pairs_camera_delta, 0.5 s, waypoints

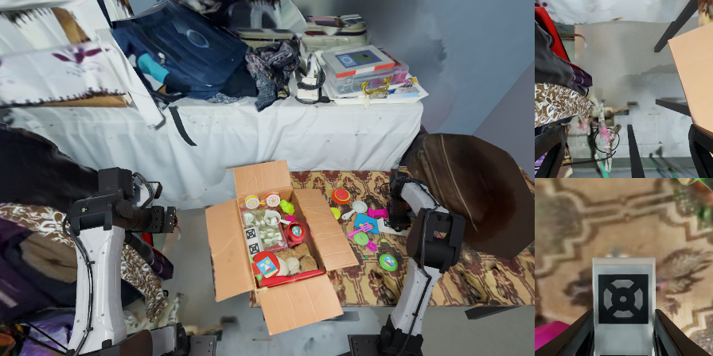R 519 186 951, 32 66 68, -15 74 -65, 46. L -312 122 670, 1 24 97, 100 -1 0, 98. Camera 882, 0 -65 -76

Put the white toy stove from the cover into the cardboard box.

R: position x=-42 y=-64 z=-89 rotation rx=+6.2 ry=-5.3 rz=-8.3 grip=-45 | L: position x=+0 y=+0 z=+0
